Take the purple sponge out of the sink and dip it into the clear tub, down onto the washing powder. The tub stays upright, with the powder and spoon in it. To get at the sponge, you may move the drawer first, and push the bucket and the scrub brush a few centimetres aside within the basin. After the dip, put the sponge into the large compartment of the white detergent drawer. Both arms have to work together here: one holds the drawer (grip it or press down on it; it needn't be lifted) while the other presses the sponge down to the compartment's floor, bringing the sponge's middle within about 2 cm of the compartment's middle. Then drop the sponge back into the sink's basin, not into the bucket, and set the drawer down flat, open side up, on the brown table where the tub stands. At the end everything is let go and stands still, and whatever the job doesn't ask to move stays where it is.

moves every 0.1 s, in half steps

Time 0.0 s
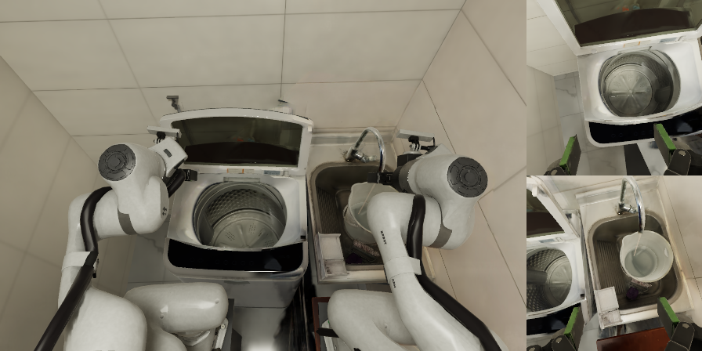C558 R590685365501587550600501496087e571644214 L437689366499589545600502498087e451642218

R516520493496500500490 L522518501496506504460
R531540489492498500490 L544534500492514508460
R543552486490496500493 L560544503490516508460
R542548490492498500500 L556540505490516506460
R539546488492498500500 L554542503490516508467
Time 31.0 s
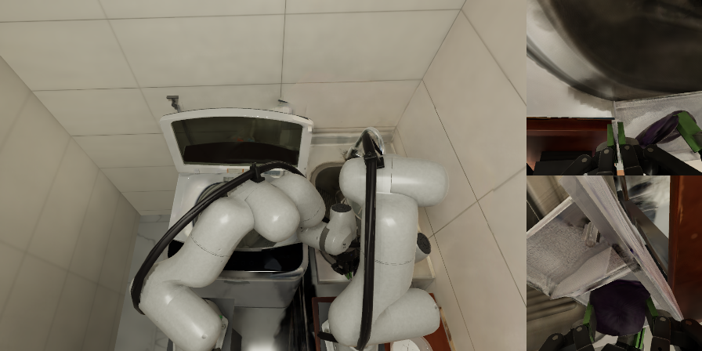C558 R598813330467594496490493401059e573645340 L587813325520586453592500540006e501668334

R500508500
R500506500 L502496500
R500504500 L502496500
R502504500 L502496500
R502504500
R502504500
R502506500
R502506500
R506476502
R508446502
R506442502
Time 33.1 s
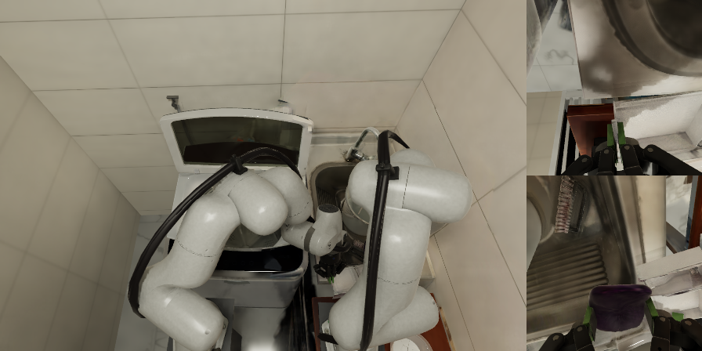C558 R608796350467594496490493401058e574634329 L566807319511586450598499520006e493656334

R514522535 L444500469500522500494
R507538522 L450500460500520500494
R500548508e516538539 L462500450502516500494
R498548506e518536533 L471502445502514500494
R500546504 L481506441500512500494
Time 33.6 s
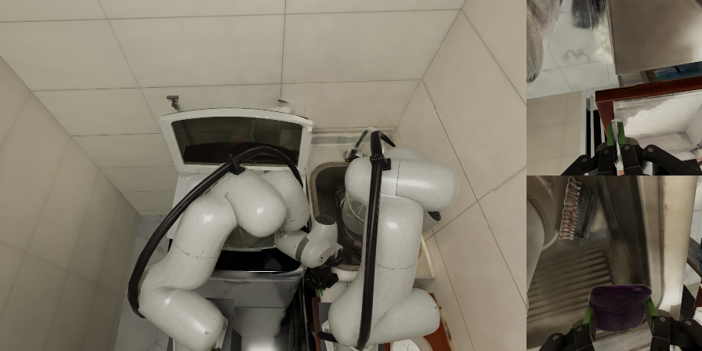C558 R609806353467594495490492401058e576643337 L556808306503586449600499504006e493654332

R498544504 L488508449500510502494
R498530504 L493506470
R498526504 L497510484
R500524502 L496514490500502500494
R500530500 L495516488
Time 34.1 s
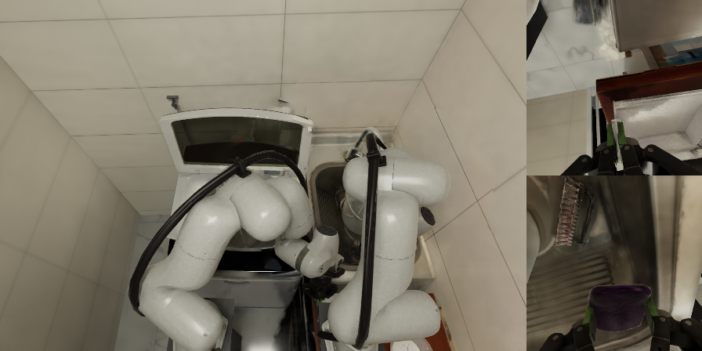C558 R608814353467594495490492401058e577650343 L554811299500586449600499500006e495655331

R500518502 L498510494
R498512506 L500508500
R500512504 L500510502
R500518502 L500512502
R500518502 L500512500
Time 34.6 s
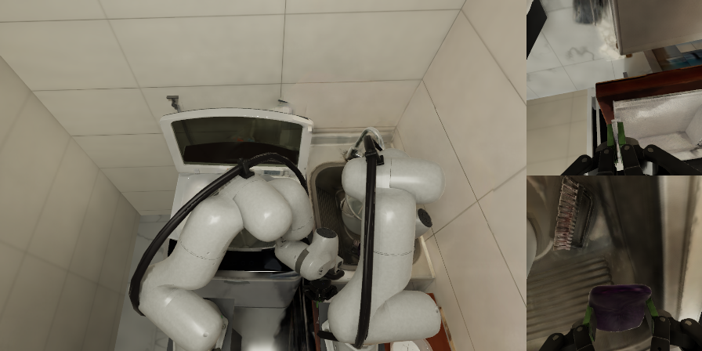C558 R608819353467594495490492401058e577654346 L554813298500586449600499500006e496657331

R500514502 L500510500
R500512502 L500510500
R500510502 L500508502
R500506504 L498504502
hold
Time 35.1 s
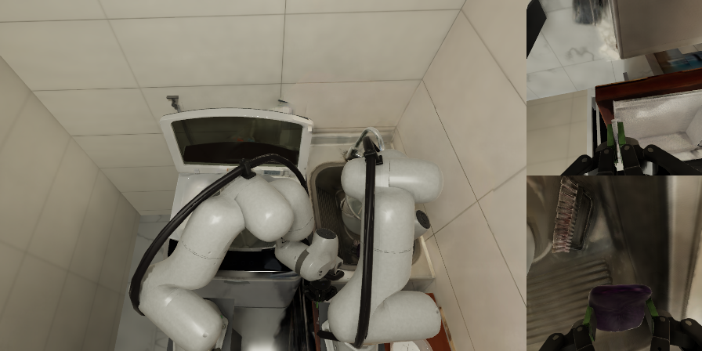C558 R608821353467594496491492401058e578656347 L554814298500586449600499499006e497658332

hold
hold
hold
hold
hold
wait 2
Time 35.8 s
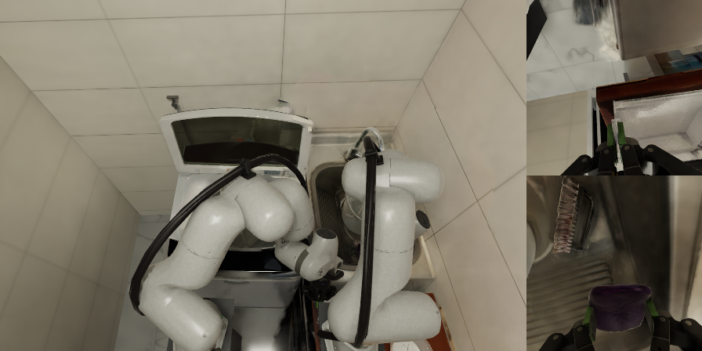C558 R608821353467594496490492401058e578656347 L554814298500586449600499499006e497658332

R500498500500500502520 L500502500500500500526
R500498500500500502520 L500500500500500500526
R500498498500500500520 L500500500500500500525
R500498500500500500513 L502498500500500500515
R502466498500500500505 L500466510500500500506
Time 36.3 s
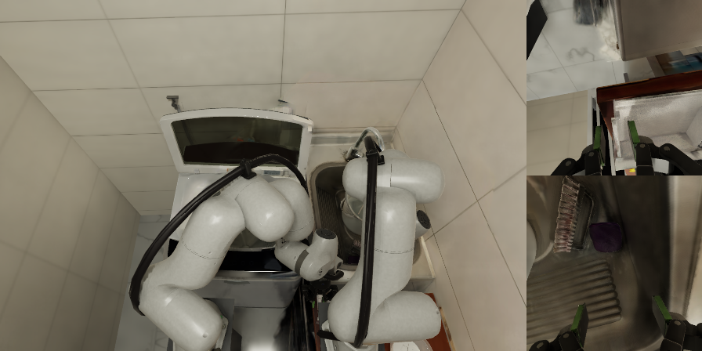C558 R608820353467594496490493401078e578654345 L554814298500586449600499499032e496656331

R506434498 L499432520
R508400496 L471406523
R506394494 L445408517
R506396490 L426420509
R506396492 L424422508
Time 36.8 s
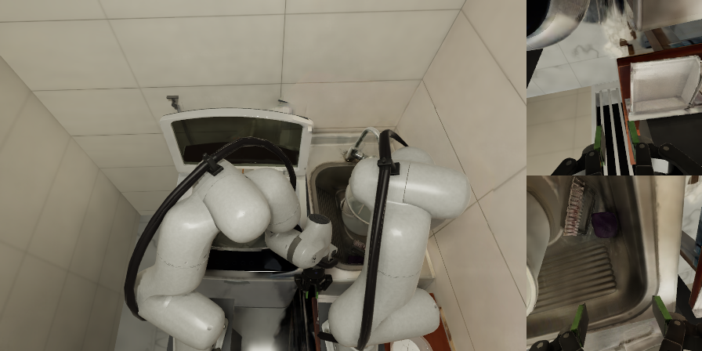C558 R610796353467594497490493401078e576636331 L544793303500586449600500499031e484640325

R502440494 L454454502
R500482496 L486486497
R502512494 L508506494
R500506500 L504504498
R500498504 L498498502
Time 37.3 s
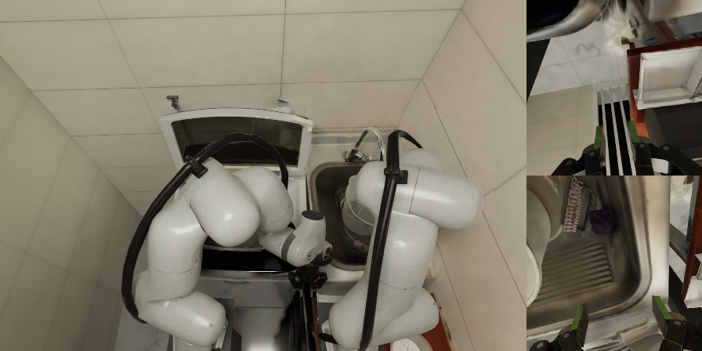C558 R610791352467594496490492401078e576631324 L540790304500586449600499500031e479635322

hold
hold
hold
hold
hold
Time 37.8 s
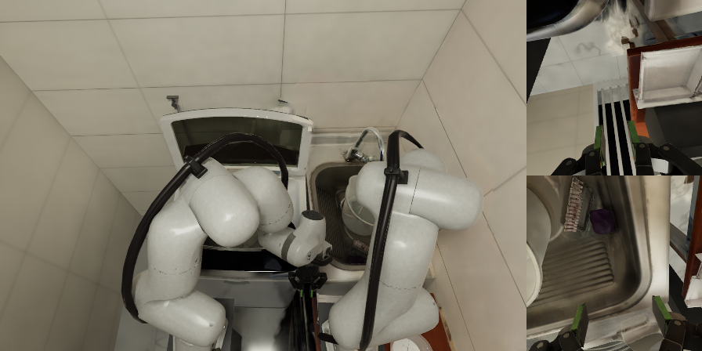C558 R610791353467594496490493401078e576631324 L540789303500586449600499499031e479634322

hold
hold
hold
hold
hold
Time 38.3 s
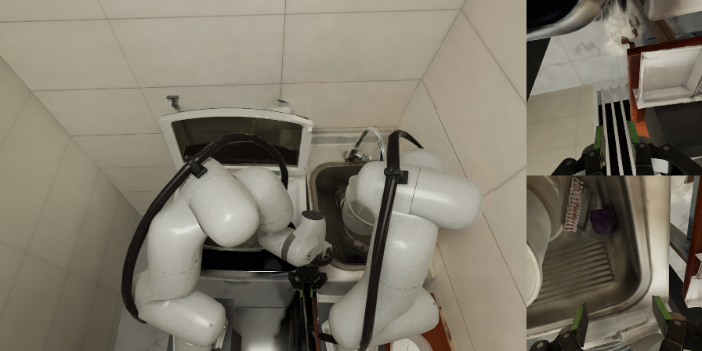C558 R610791353467594496490493401078e576631324 L540789303500586449600499499031e479634322

hold
hold
hold
hold
hold
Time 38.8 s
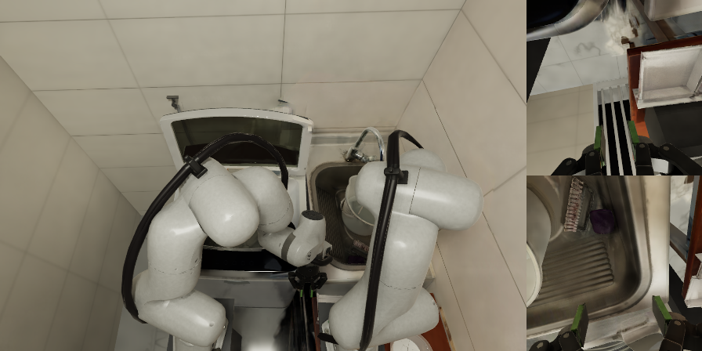C558 R610791353467594496490493401078e576631324 L540789303500586449600499499031e479634322

done
